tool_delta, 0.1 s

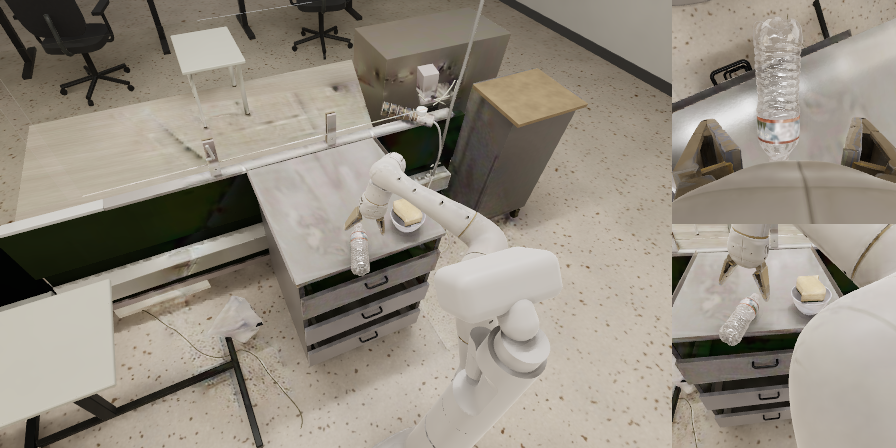R 96 1026 845, -24 96 -12, -97 -25 -1, 119. Camera 1138, 0 76 65, 100 0 0

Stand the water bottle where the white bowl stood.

R502505502500502501501
